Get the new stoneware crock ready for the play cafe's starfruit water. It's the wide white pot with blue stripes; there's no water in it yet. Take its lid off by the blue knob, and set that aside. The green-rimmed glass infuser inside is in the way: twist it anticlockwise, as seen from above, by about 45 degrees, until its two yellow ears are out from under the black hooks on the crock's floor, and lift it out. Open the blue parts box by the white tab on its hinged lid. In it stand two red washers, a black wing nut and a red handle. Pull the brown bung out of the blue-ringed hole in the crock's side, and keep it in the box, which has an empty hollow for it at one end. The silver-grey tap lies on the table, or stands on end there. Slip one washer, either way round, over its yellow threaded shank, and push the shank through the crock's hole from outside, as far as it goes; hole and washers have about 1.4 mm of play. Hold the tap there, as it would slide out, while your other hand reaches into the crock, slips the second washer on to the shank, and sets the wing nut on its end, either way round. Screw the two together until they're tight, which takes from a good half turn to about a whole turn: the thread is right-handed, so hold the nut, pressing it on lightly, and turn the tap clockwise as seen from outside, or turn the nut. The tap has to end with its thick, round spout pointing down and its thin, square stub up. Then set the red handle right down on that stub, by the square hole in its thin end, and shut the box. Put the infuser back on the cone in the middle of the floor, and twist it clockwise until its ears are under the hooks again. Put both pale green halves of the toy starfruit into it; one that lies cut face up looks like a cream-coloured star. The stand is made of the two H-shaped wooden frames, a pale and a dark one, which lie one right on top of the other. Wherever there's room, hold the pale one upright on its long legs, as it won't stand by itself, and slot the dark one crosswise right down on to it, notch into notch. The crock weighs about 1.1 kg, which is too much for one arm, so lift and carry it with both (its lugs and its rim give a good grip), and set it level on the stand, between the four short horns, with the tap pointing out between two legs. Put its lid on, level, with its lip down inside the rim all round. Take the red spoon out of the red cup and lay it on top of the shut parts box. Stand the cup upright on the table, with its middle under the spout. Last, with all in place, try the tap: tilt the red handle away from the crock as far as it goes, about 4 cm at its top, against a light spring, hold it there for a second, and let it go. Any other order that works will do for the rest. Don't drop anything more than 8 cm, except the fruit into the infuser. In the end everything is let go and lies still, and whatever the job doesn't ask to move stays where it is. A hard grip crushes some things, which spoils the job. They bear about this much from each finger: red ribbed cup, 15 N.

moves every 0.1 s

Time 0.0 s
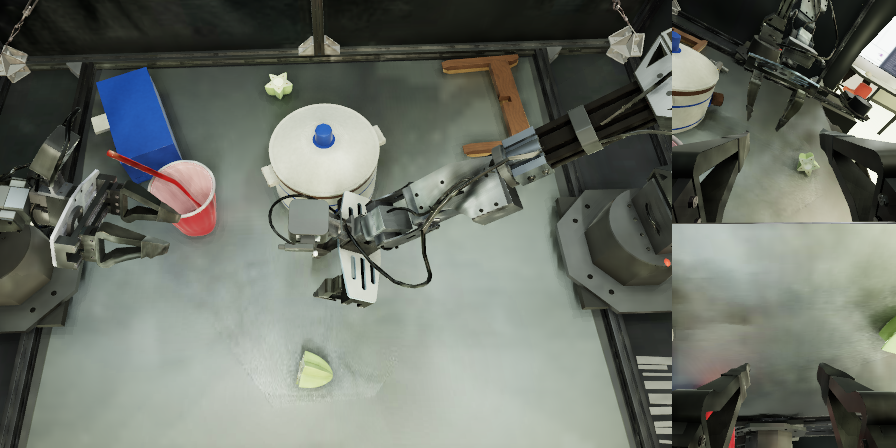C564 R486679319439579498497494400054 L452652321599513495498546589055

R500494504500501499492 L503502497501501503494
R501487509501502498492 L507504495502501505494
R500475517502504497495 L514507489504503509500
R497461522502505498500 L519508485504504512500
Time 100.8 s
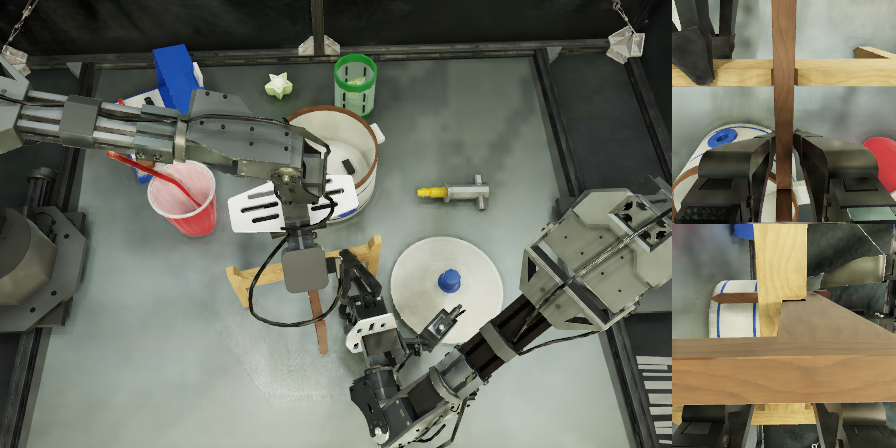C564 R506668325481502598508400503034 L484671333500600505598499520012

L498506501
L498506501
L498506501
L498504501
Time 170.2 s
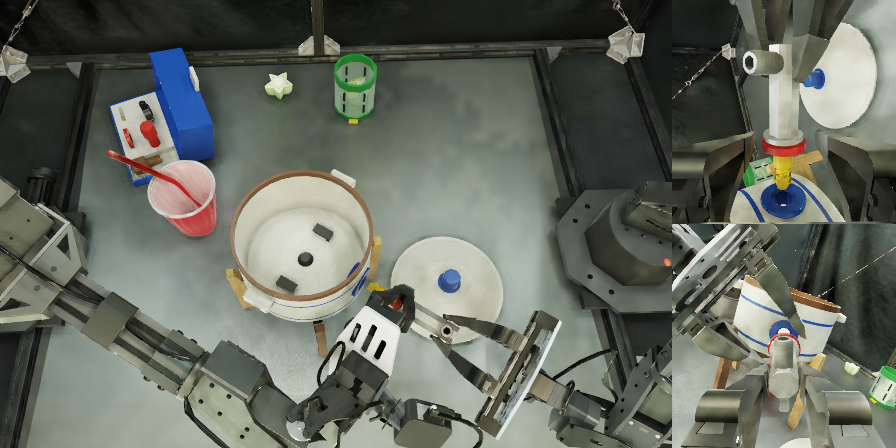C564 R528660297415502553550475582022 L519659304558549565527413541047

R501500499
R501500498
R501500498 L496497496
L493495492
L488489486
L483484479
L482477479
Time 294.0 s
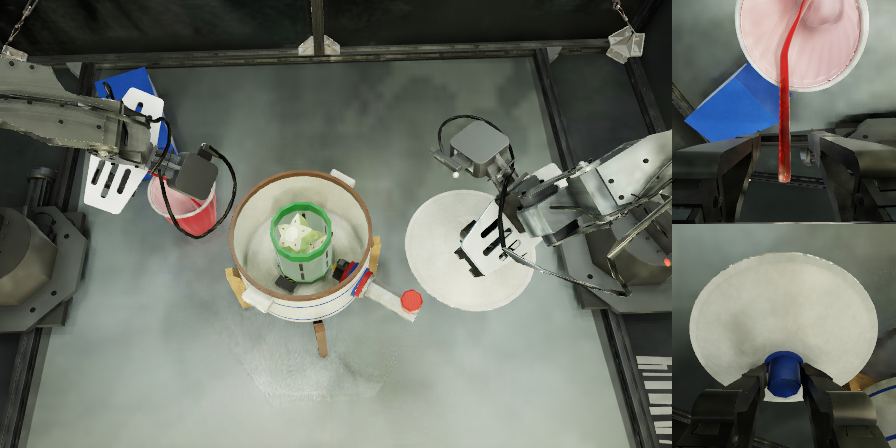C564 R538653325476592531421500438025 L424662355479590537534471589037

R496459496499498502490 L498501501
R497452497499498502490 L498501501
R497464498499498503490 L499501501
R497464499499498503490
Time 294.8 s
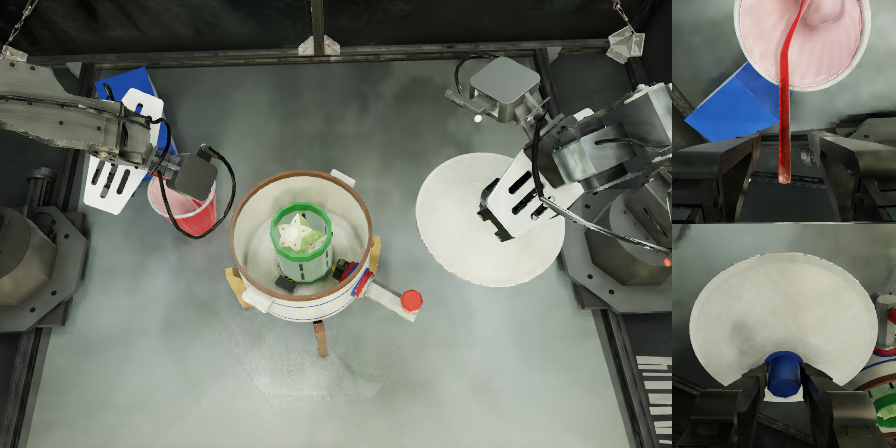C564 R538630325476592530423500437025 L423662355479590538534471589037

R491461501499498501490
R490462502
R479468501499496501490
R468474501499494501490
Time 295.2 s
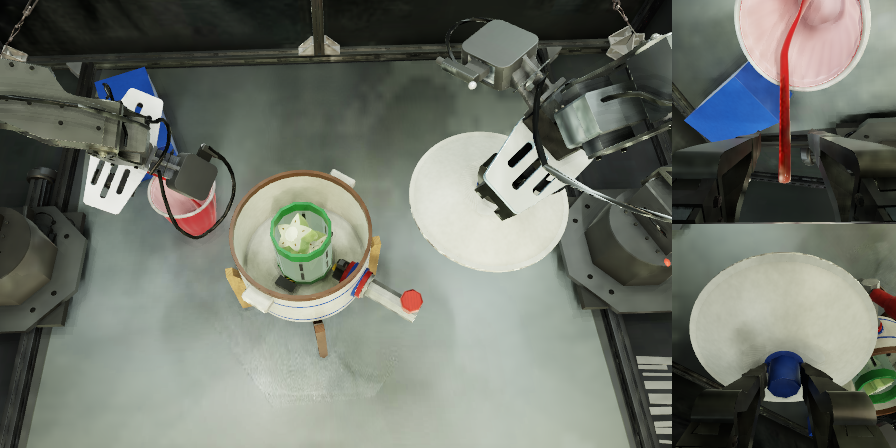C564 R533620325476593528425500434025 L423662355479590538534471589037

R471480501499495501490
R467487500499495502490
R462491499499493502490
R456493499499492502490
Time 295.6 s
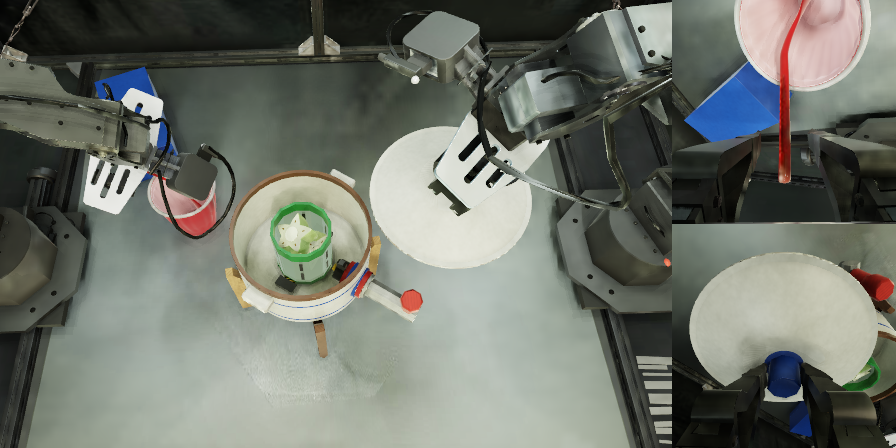C564 R522618324475593526430501428025 L423662355479590538534471589037

R469493500499495503490
R469495499499495503490
R464496497499494502490
R457497497499493502490
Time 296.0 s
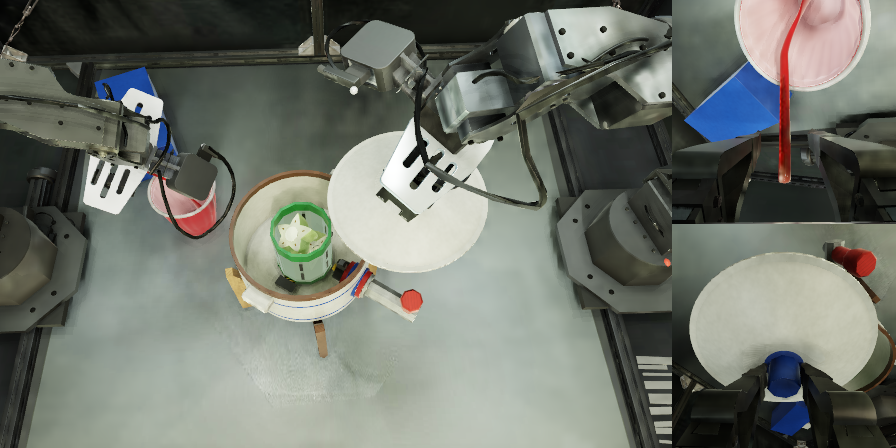C564 R510619323474594524435501424025 L423662355479590538534471589037

R470495499499495503490
R470496499499496503490
R465498498499495503490
R458500497499494503490
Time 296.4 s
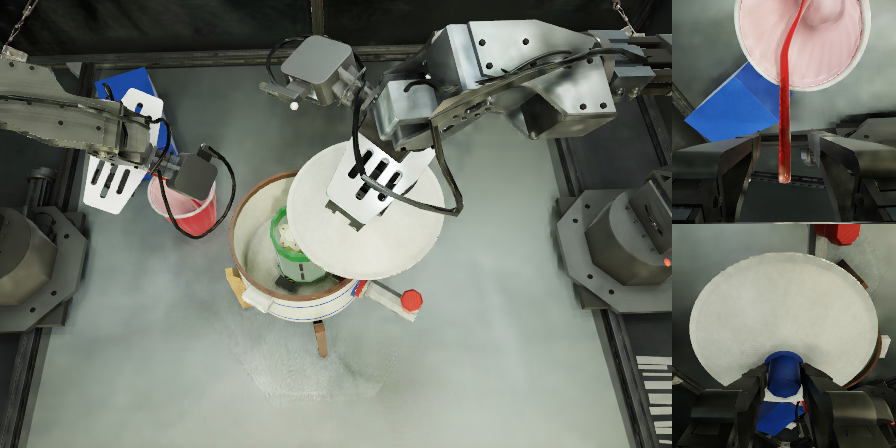C564 R499622322474594522439501421025 L423662355479590538534471589037

R470497499499496504490
R473498499499496504490
R474499499499496504490
R473499499499496505490
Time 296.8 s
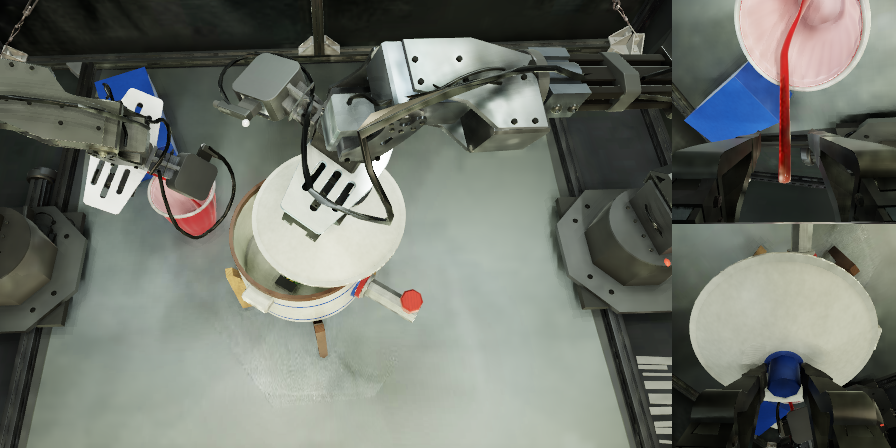C564 R490625321473594520443501418025 L423662355479590538534471589036

R478497499499497505490
R484497500500498505490
R488498500500498504490
R490497500500498504490
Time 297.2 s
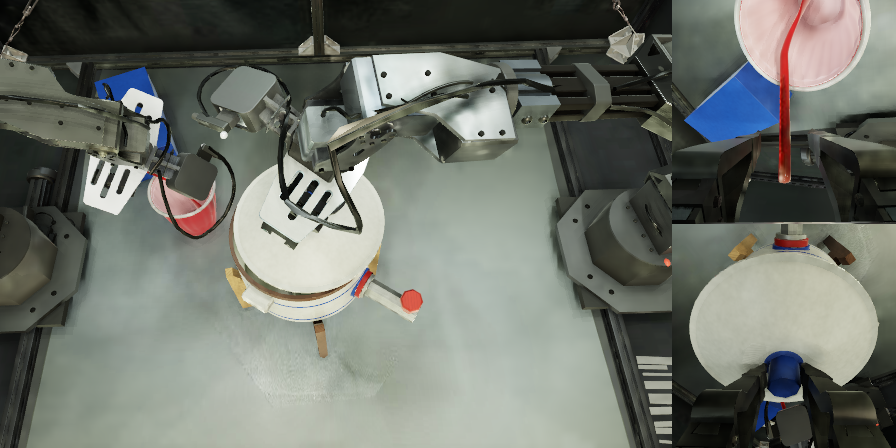C564 R485629321472594519444500417025 L423662355479590538534471589036

R492497500499498504490
R493497500499498504490
R496499500500499503490
R498501500
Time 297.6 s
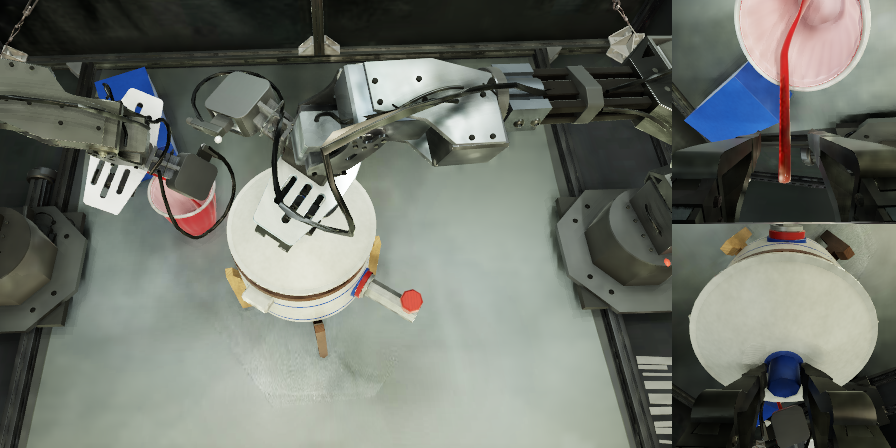C564 R483631321470594519445499417025 L423662355479590538534471589036

R499500500
R499496500
R499493500
R499491500
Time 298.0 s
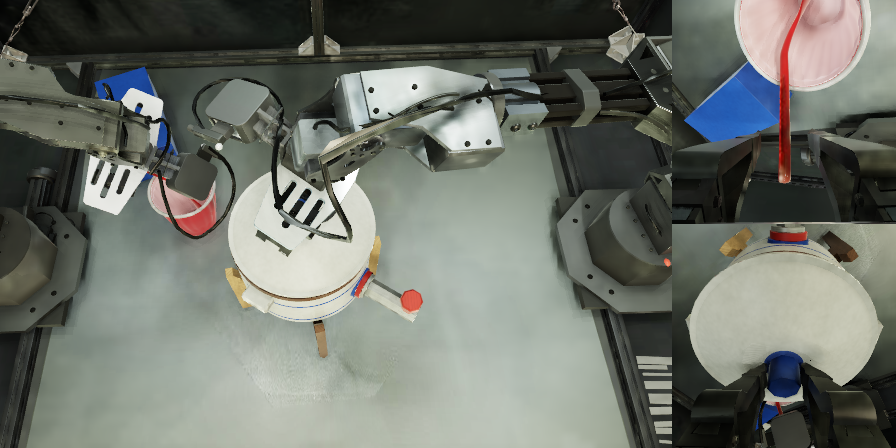C564 R483632321470594519445500416025 L423662355479590538534471589036

R499491500
R499491500
R499492500
R500492500
R500492500
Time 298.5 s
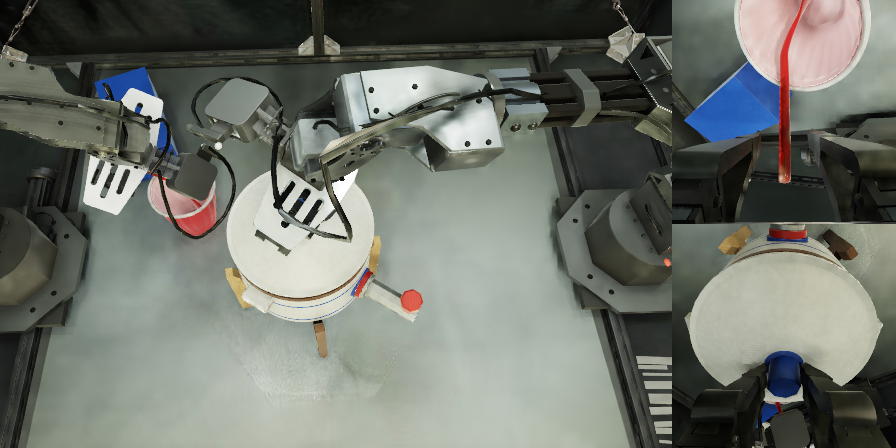C564 R483632321470593519445499416025 L423662355479590538534471589036

R500493500
R500495499
R500496499
R500497499
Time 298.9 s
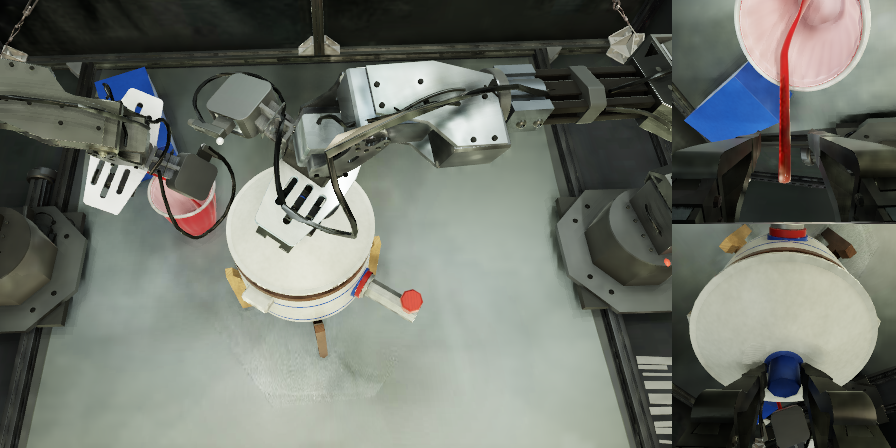C564 R483631321469593519445498416025 L423662355479590538534471589036

hold
hold
hold
R500500500 L500500500500500499464
L500500500500500499464
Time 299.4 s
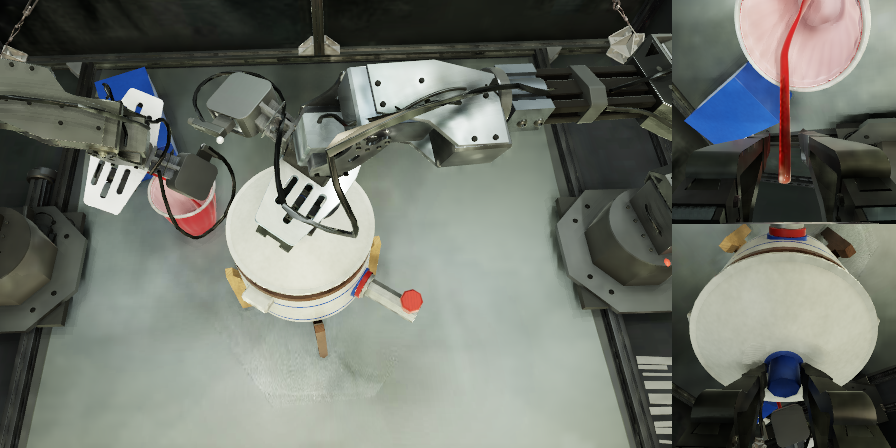C564 R483630321468593519445498416025 L423662355479590538534470589015

R500503500 L499500500500500500478
R500505500 L499500500500500500492
R500507500 L499500500500500500492
R501510500 L499500500500500500492
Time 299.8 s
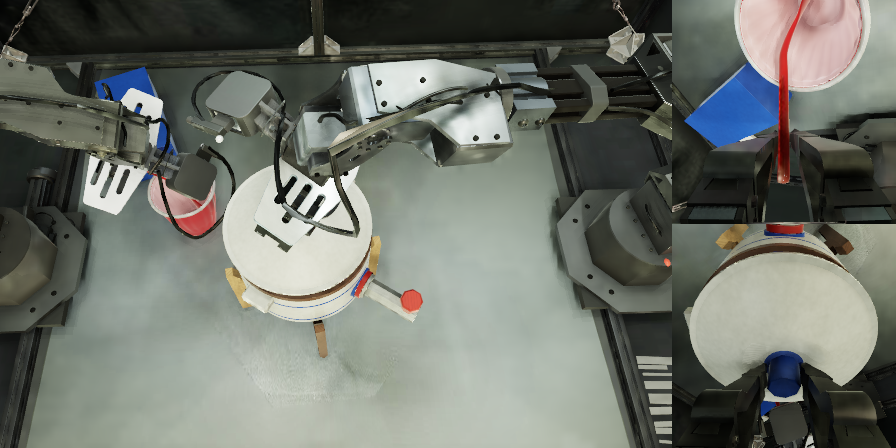C564 R482630321467593518445497416025 L423662355479590538534470589008

R501512500
R502513500
R502512500
R502510501
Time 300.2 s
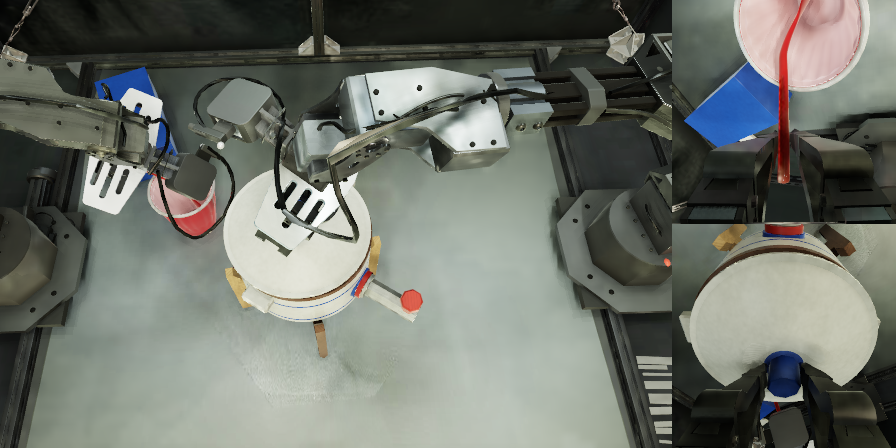C564 R482632321467593518445497416025 L423662355479590538534470589008

R503508501
R503507501
R502506500
R502506500
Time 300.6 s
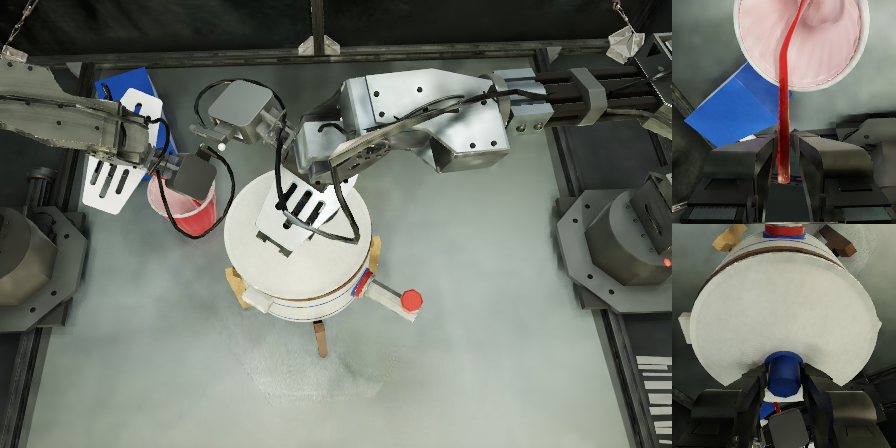C564 R482633321467593518446497416025 L423662355479590538534470589008

R502506500
R502506501
R502506500
R501504500
R500502500
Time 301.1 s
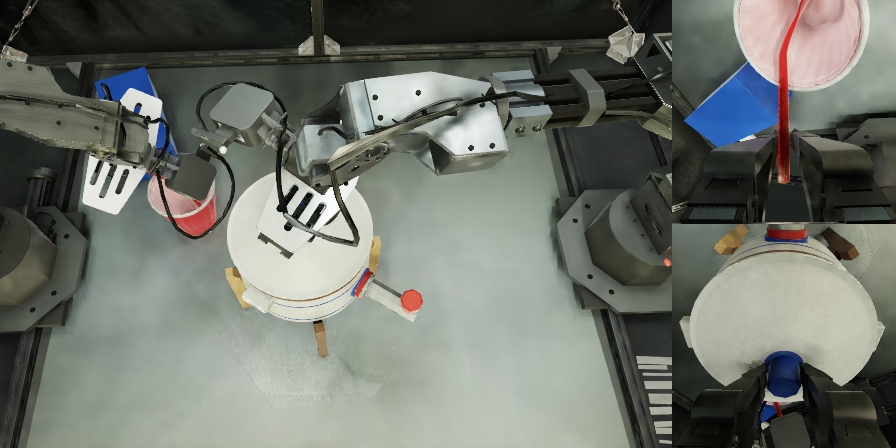C564 R483634321468593519445498416025 L423662355479590538534470589008

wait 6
R500501500500500499518 L501496500
R500501500500499499518 L500491500
R501497499500499500515 L499478500
R502492498 L500466501
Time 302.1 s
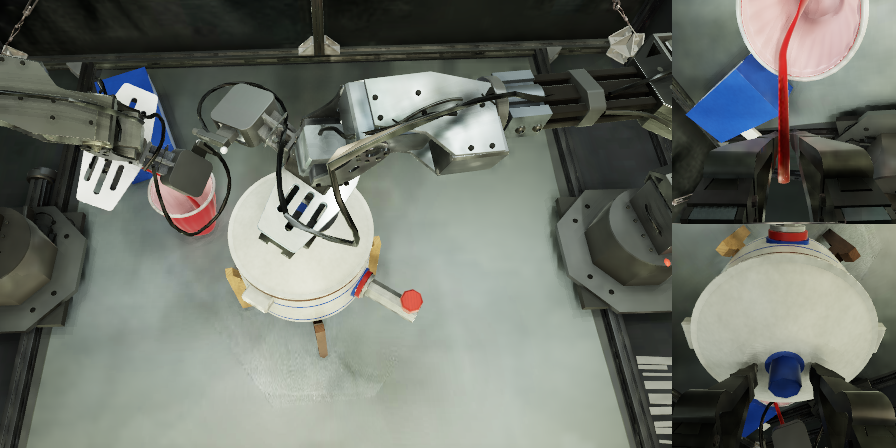C564 R483634321469593519445499416042 L422658355478590538534471589008

R503486497 L498459501
R504482497 L497456501
R505481496 L497459501
R505483495 L496459502
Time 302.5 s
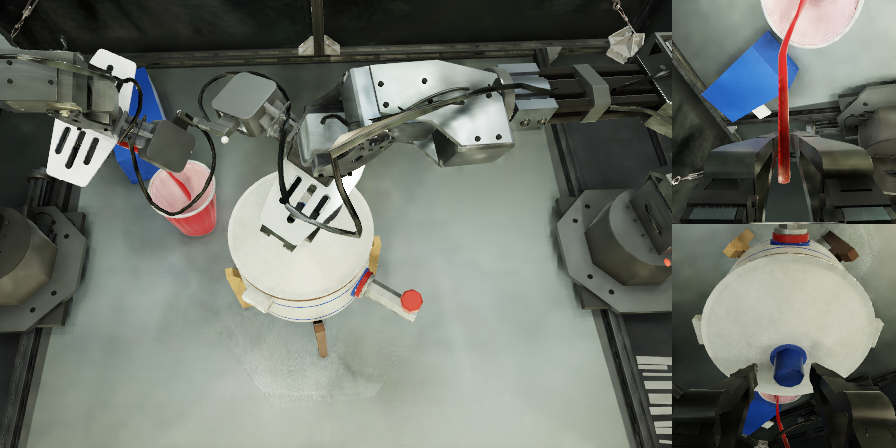C564 R484630321470593519444499417042 L420644355478590538534471589008

R504483494 L496457502
R503485494 L497464502
R502488495 L498470502501498498493
R501492495 L498473502501497497493
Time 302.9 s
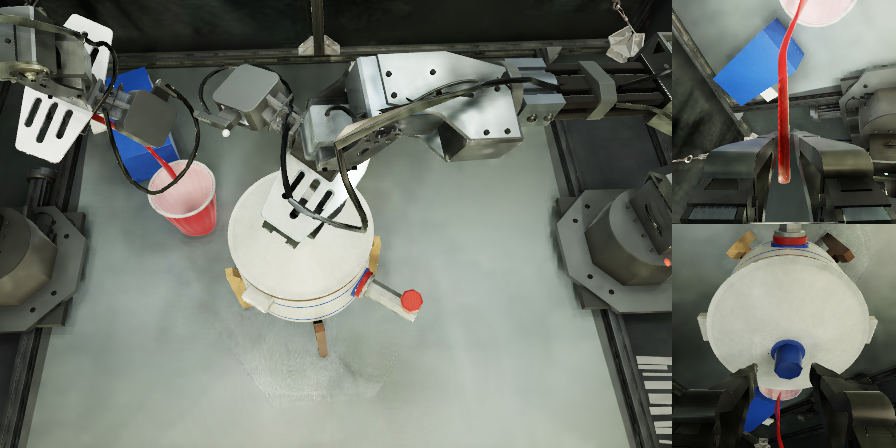C564 R485628321470593519444499417042 L418633355479590538533470589008

R501493496 L500481503503493496493
R501493496 L501490503505489495493
R501495498 L503497504506484493493
R501497498 L504500505507482492493
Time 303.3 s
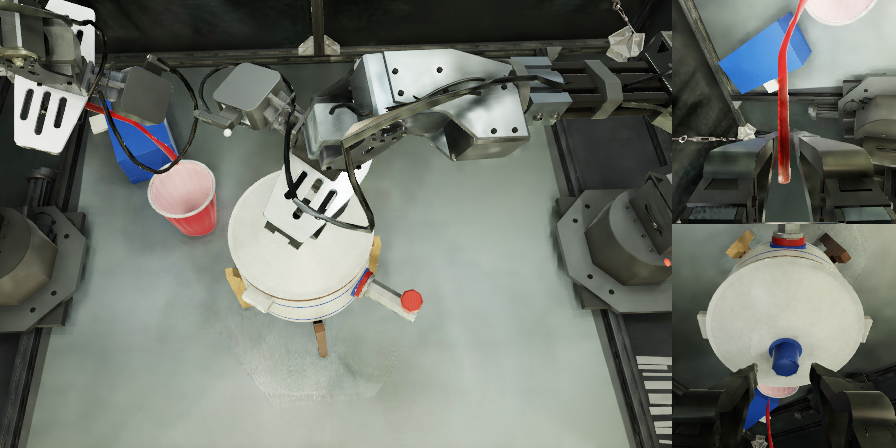C564 R485626320469593519445498416042 L417630356478589540518463591008

L504502506508481492493
L504503506508481492493
L503504507508480492493
L502505507508480492493
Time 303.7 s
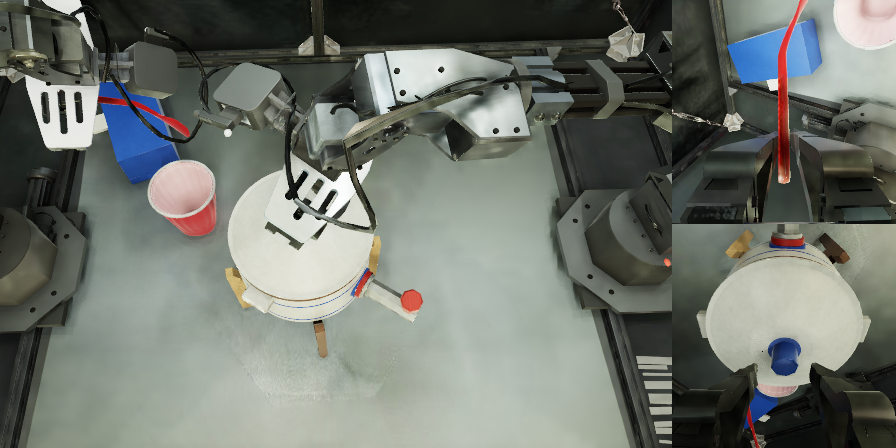C564 R485626320468593519446498416042 L418631357477587543491454588008

L502506507508481493493
L502506507508481493493
L502505507509481492493
L502505507509481492493
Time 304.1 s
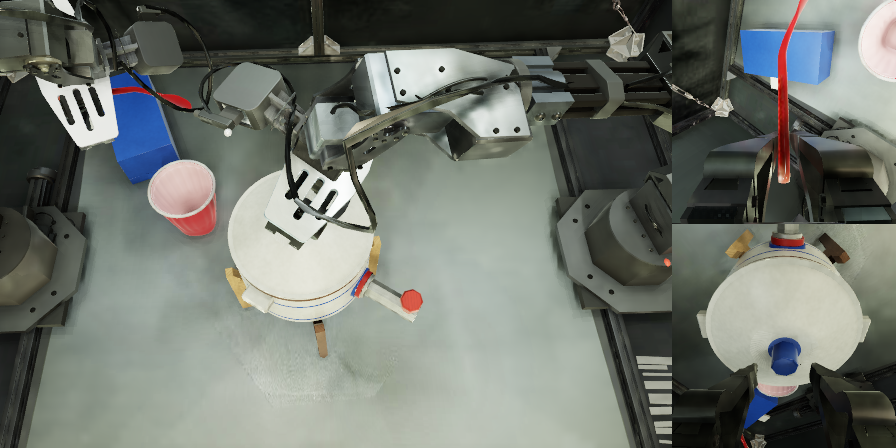C564 R485626320468593519446498416042 L419633359475585546466448578008

L502505507509481492493
L502505507509481492493
L502505508509481492493
L502505508509482492493
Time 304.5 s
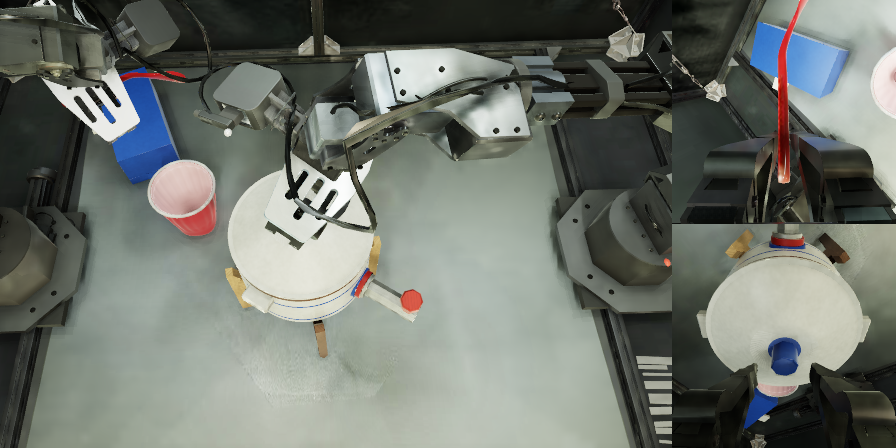C564 R485626320468593519446498416042 L420635361472583549443445561008

L501506508509482491493
L501507508509482491493
L502511508509482491493
L502515508510482491493
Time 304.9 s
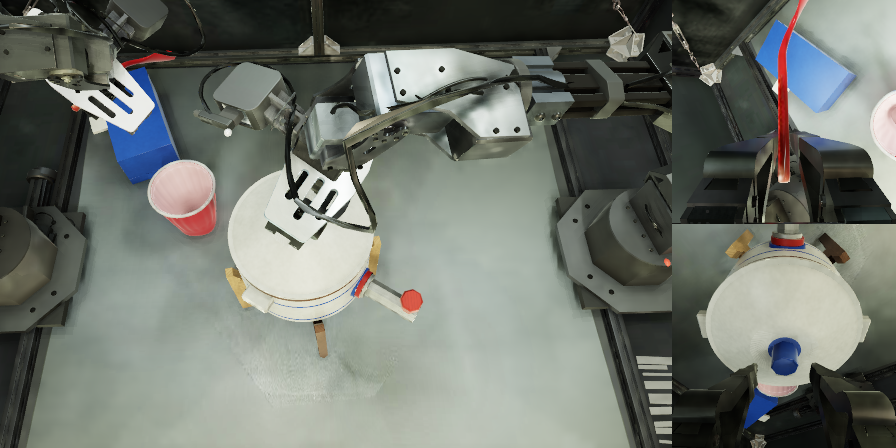C564 R485626320468593519446498416042 L420639363471581551425447540008

L502520508510482490493
L502522508510483490493
L502523507510483490493
L502523508510483490493
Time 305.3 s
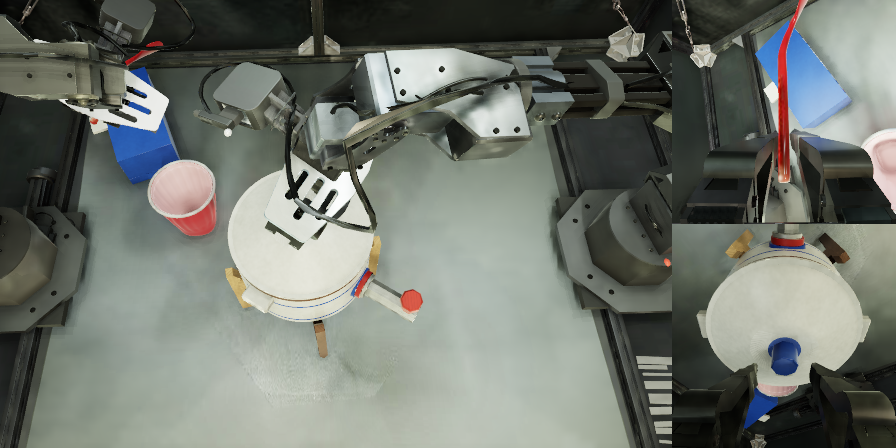C564 R485626320468593519446498416042 L421646365469579554412455516008

L502524508509483490493
L501523509509483490493
L501523509509484490493
L501523509510484490493
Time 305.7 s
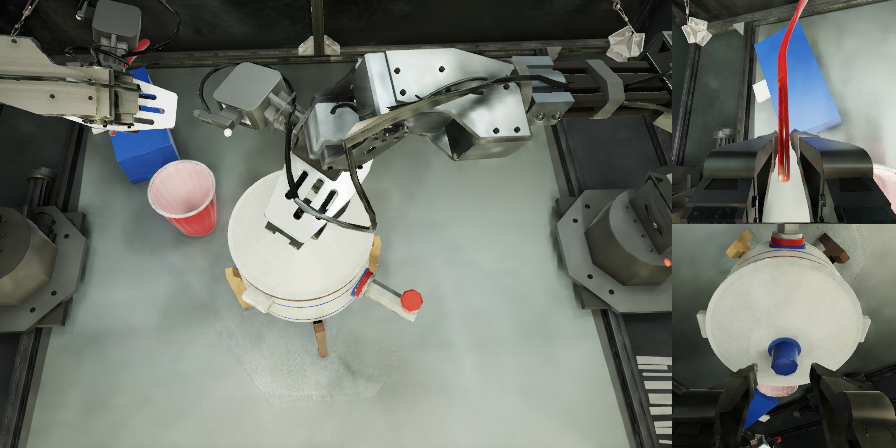C564 R485626320468593519446498416042 L423654368468577556406467492008

L501524508509483490493
L501524508509483490493
L501524509509483490493
L500523509508484490493
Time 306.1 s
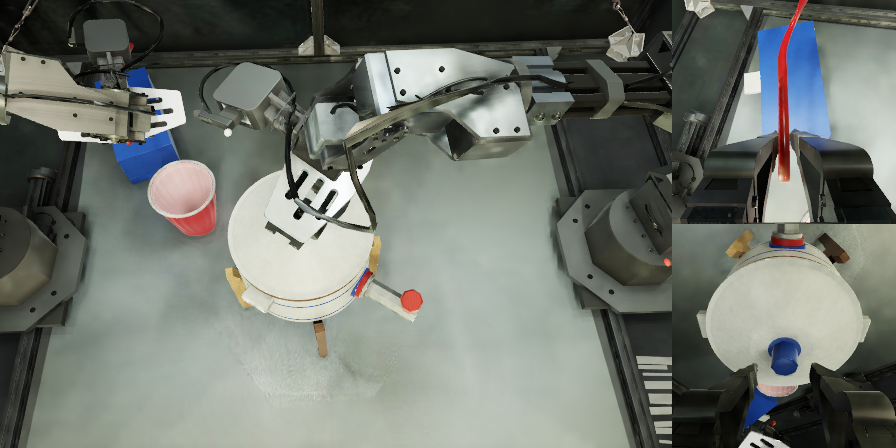C564 R485626320468593519446498416042 L423663371466575557407483468008

L499522509508484490493
L499521508507486491493
L499515506505490495493
L499513505503494497493
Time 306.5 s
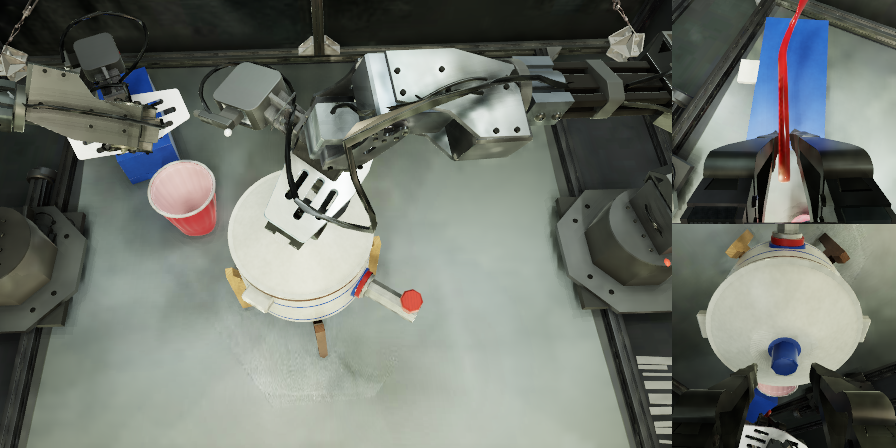C564 R485626320468593519446498416042 L423669373465575557412495452008

L498512504502496498493
L498511504502496498493
L499510504502496499493
L499507503502497500493
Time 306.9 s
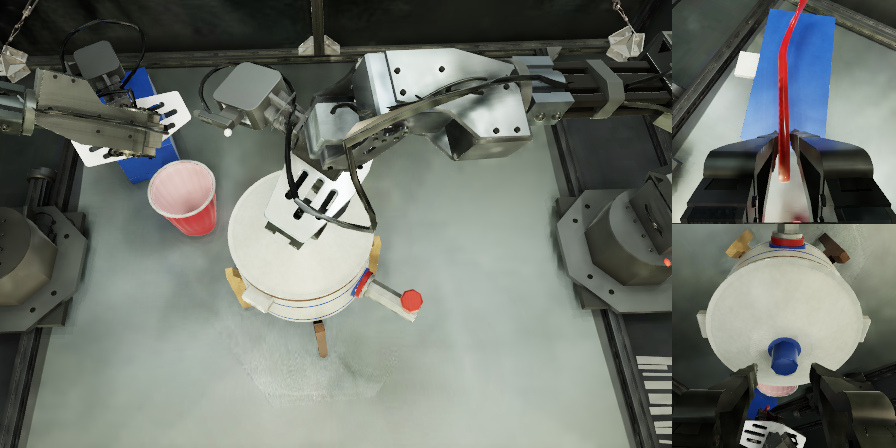C564 R485626320468593519446498416042 L423673374465575556415499448008

L499507503
L498508502
L498508502
L499505502
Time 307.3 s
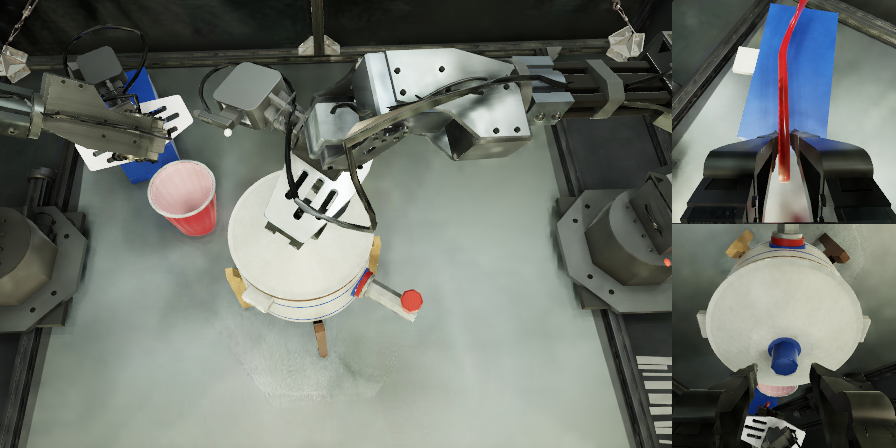C564 R485626320468593519446498416042 L423675374465575556415499447008

L499503502
L498501502
L498501502
L498500501
L498500501
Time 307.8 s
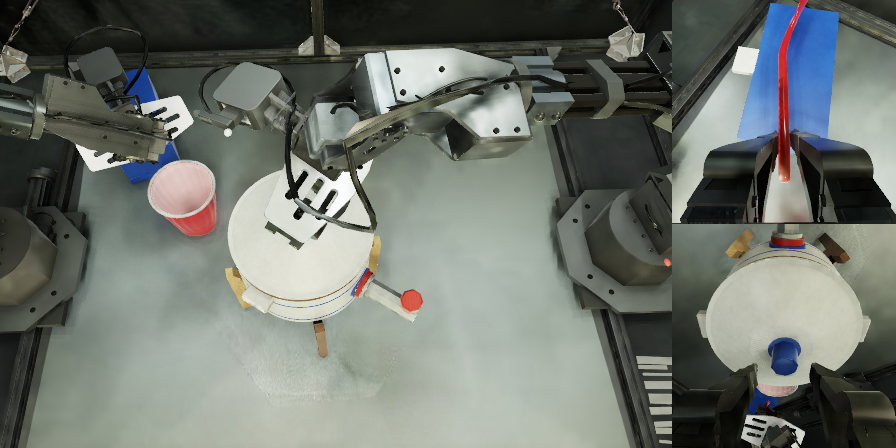C564 R485626320468593519446498416042 L423675374464574557415499447008

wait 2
L499502500
L499503501
L500506501
L500507501
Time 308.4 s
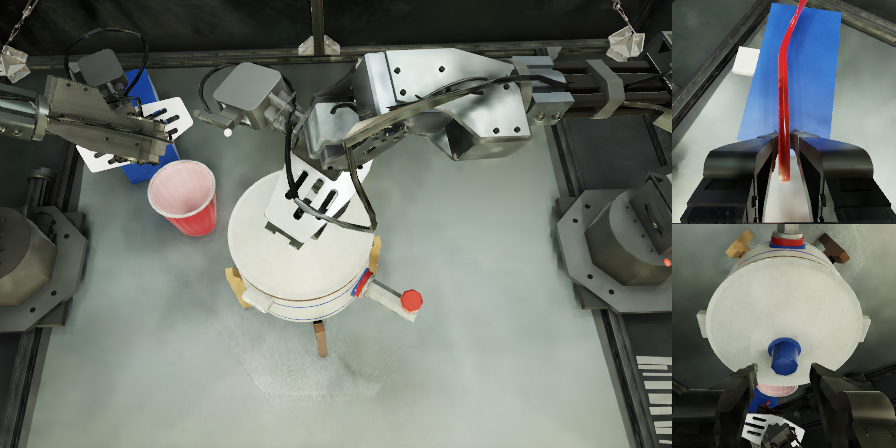C564 R485626320468593519446498416042 L423676375463574557415499447008

L500506501
L500506500
L500503500
hold
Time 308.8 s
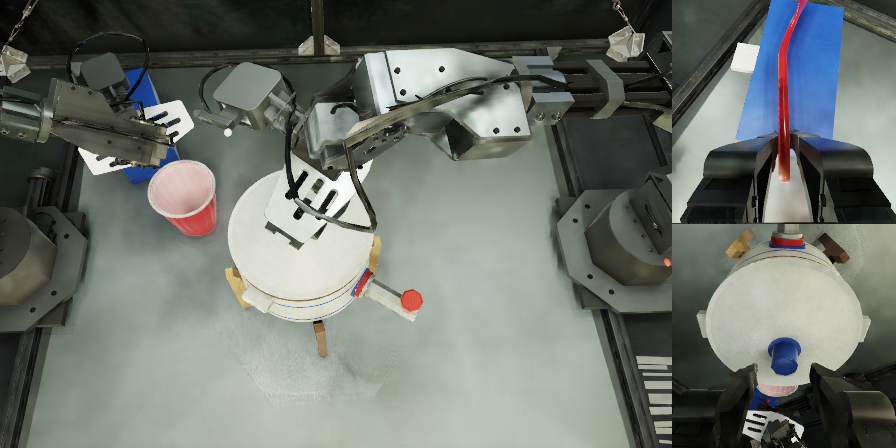C564 R485626320468593519446498416042 L422678375463574557415499447008

hold
hold
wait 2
L501500500500500499525
L501500500500500499525
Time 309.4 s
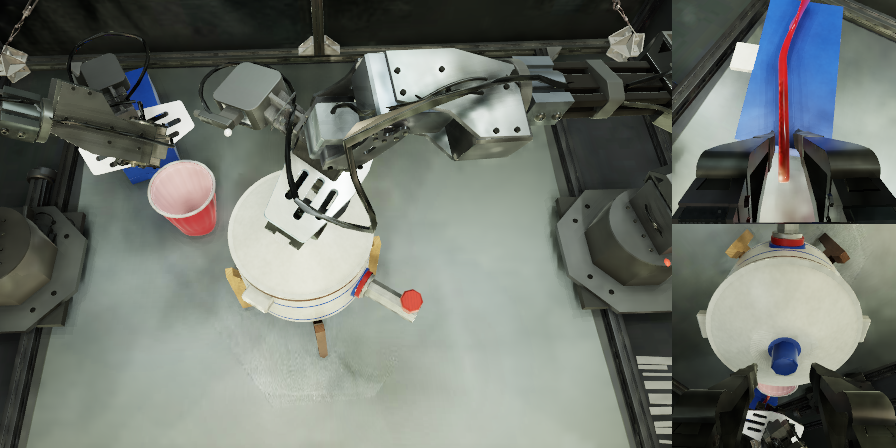C564 R485626320468593519446498416042 L423678375464574557415499447022

R498497504499498500500 L501495498500499500518
R496493508498496501500 L502489496
R492487518496492502480 L506479492
R488482529494489503480 L511471489
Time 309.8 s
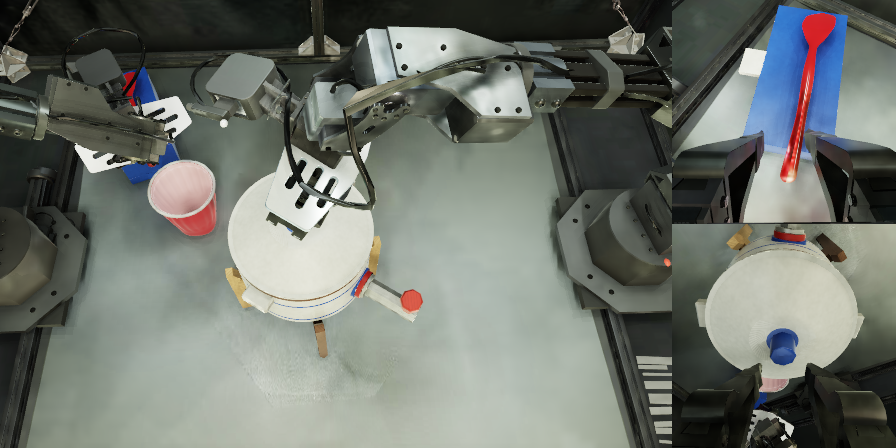C564 R484622321465593513454495411029 L422674374461573556417498445031

R484478538494487506488 L511469485500503498500
R482478541494485507500 L511470483500504498500
R480485538494484507500 L509473478500508499500
R478493536495485507500 L507475472500511500500
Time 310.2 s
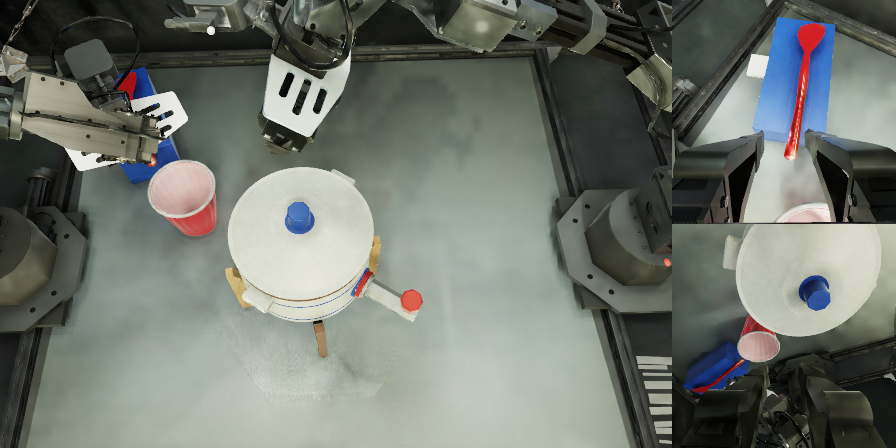C564 R477613333456590499474486405022 L424665368464573558414499449031

R475508530496487507500 L506476466500516500500
R472520524497489506500 L504477463500518499500
R476522518498492504500 L502481469499516499500
R477530515498494503500 L500484471499515500500
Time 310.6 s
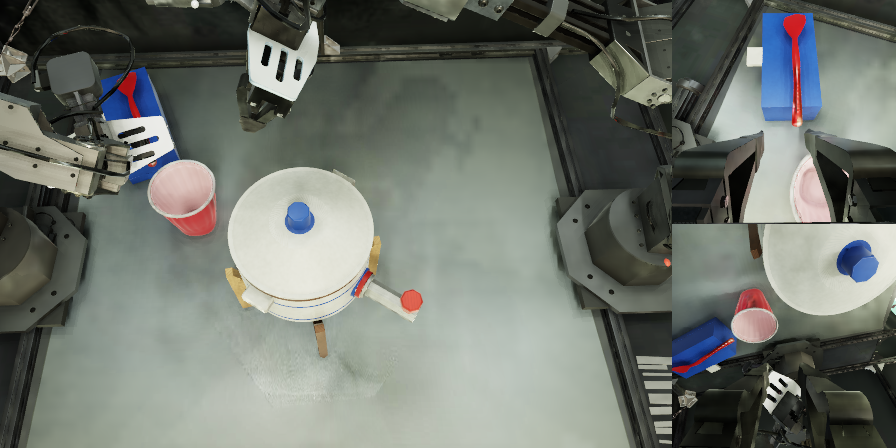C564 R469616340449585491488482402022 L426658357477573564406500466031

R476534515498495503500 L498484472500514500500
R474540516498495502500 L499484470500516500500
R475542517498495502500 L499484469499517501500
R475543517498496503500 L498483469499517500500
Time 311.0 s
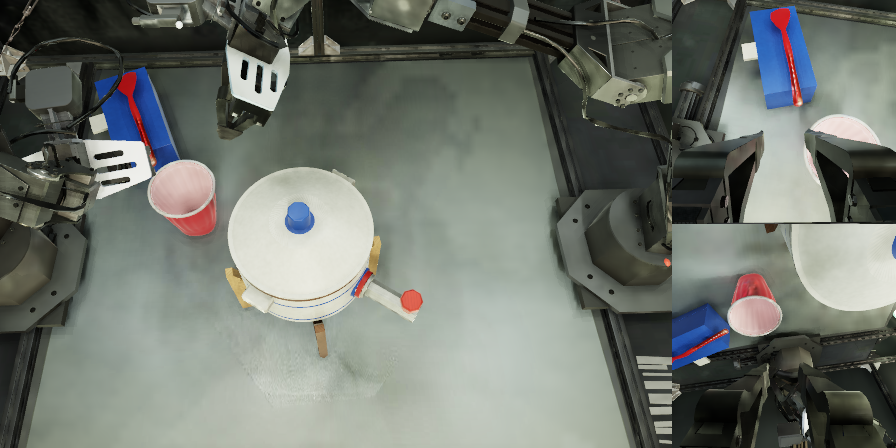C564 R460625343445582486497481402022 L425653347488573567401499483031

R475542517498496503500 L499482469499516500500
R476542518499497504500 L500481469499516500500
R476542517499497504500 L500481470499515500500
R476541517499497504500 L500481471499514500500
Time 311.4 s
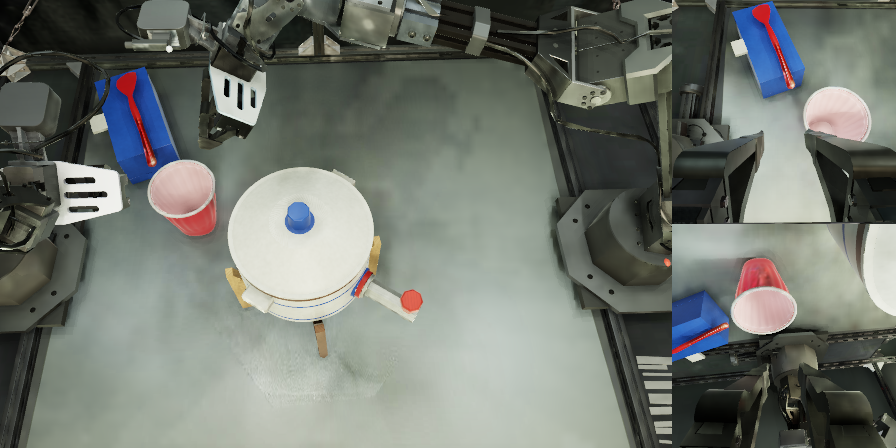C564 R451636347440578483504482402022 L425647337500573568400499500031

R476542518499498504500 L501484476499511500500
R476540518500498505500 L501487481499509500500
R477537517500499506500 L501489484499507500500
R485525514499500504500 L502492488499505500500
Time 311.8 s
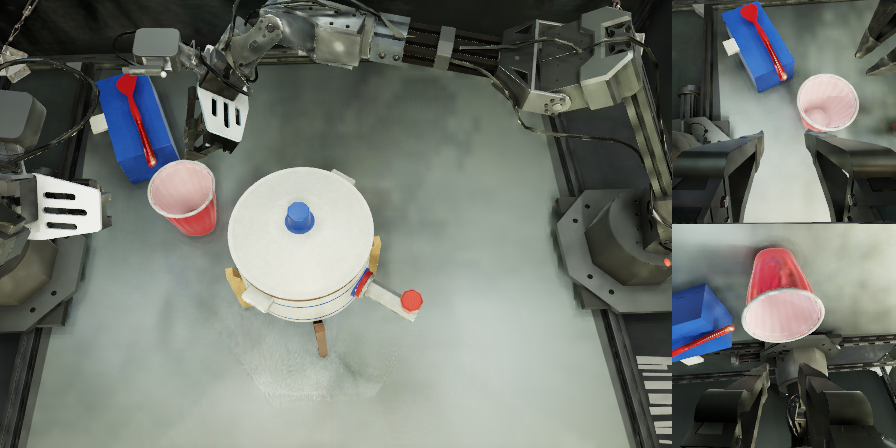C564 R443648352436574482509484402022 L425643332506574568400499509031

R487522512499500504500 L502495492499504500500
R487521512500500504500 L502497495
R487521512500500503500 L502497496
R489518511499500503500 L502498496
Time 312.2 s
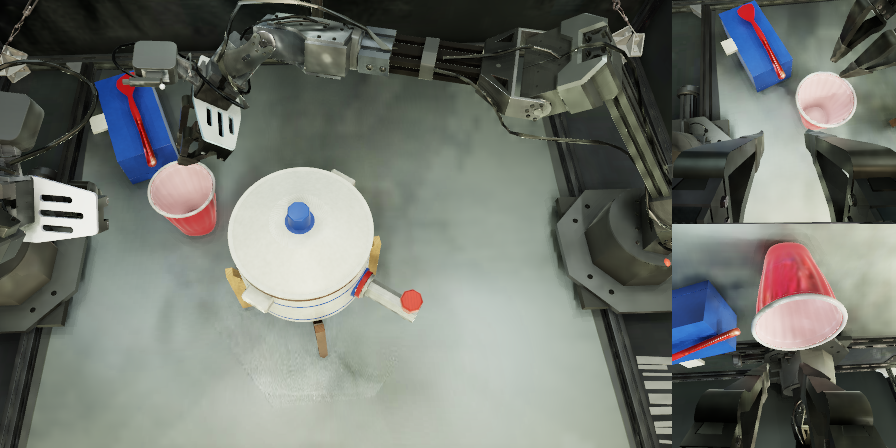C564 R439654354433572482511486402022 L425643331507574567401499511031

R491515510 L502498496
R494510510499501502500 L501498497
R495509508 L501499498
R495507508500501502500
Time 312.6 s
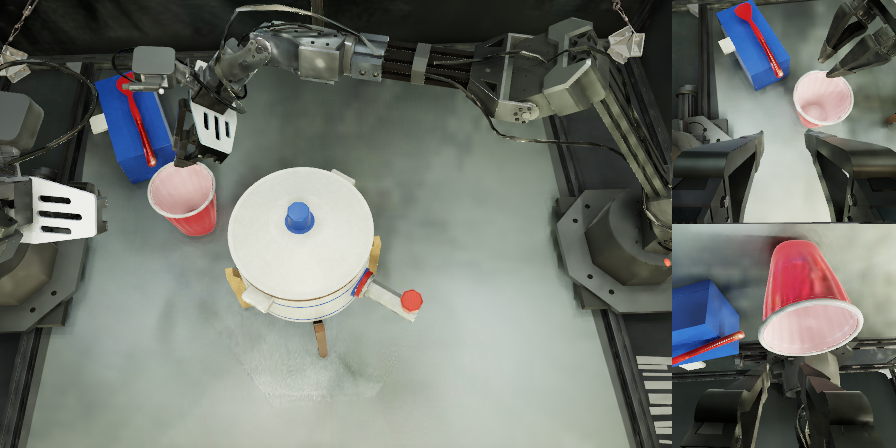C564 R437657355431571482512486402022 L425642330508574567401499512031

R495509508
R495509508499501502500
R495508508
R496507509499501502500
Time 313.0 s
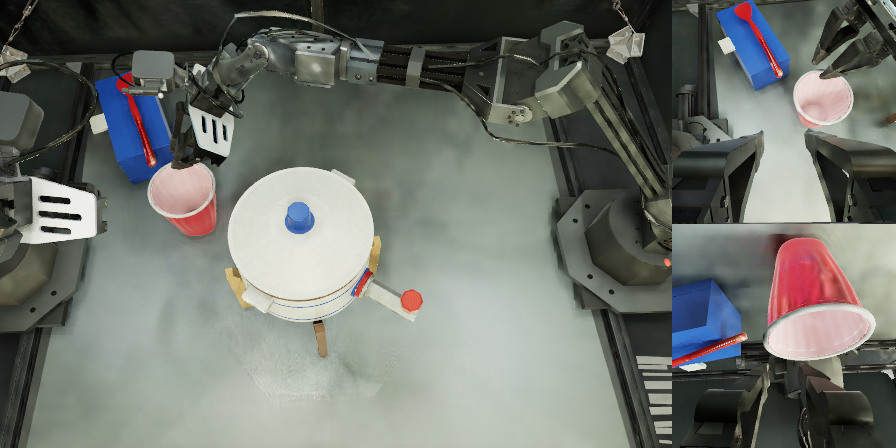C564 R435659356430569482512487402022 L425642330508574567401500512031

R498505507
R499502506
R501503505
R501504505
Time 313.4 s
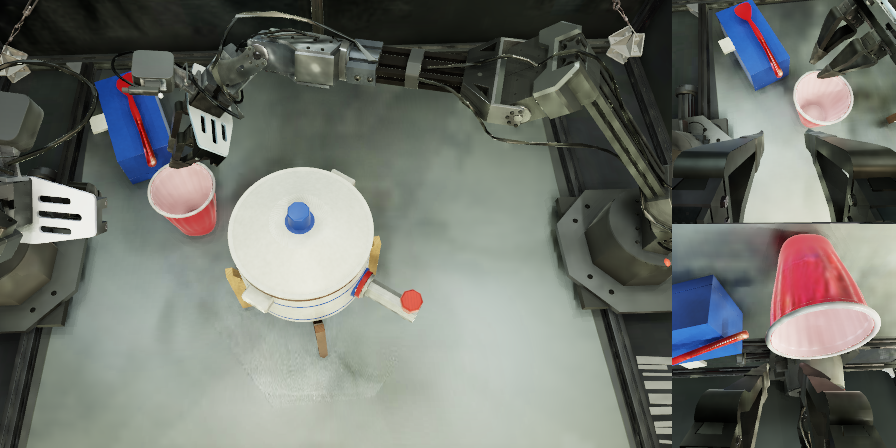C564 R434659356429568482512487402022 L425642330508574567401499512031

R501504505
R501505505
R501504503
R501503500
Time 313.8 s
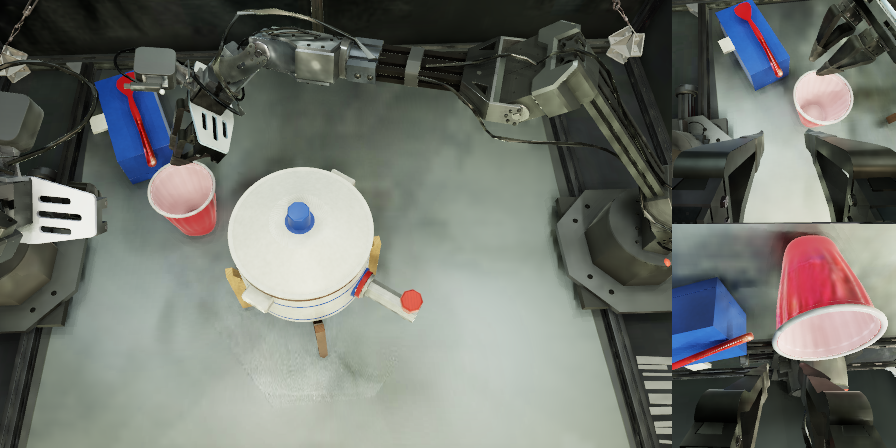C564 R434660358429568482511486402022 L425642330508574567401500512031

R501502499
hold
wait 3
R500502500
R500505500
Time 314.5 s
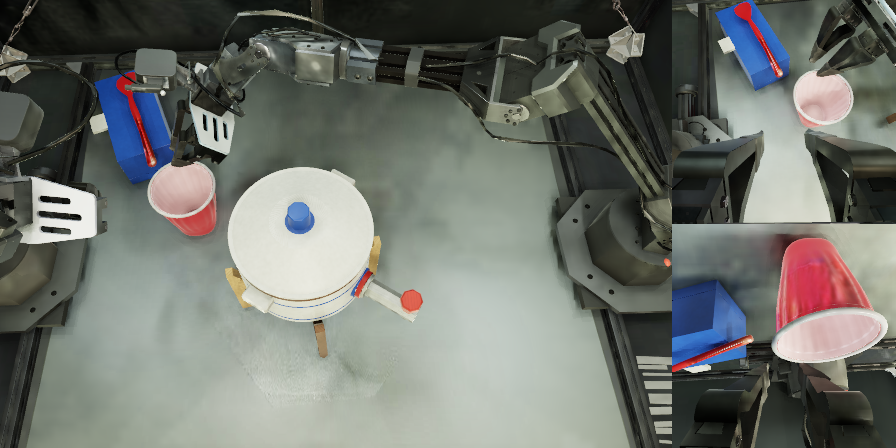C564 R435660358429568482512486402022 L425642330508574567401500512031

R499511500
R499514500
R499512500
R500511500
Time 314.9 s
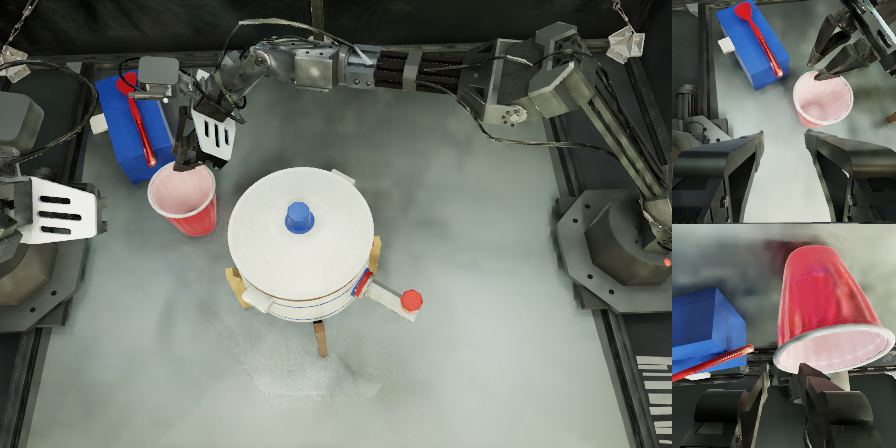C564 R434664358429568482512486402022 L425642330508574567401500512031

R500510500
R500510500
R500509500
R500509500
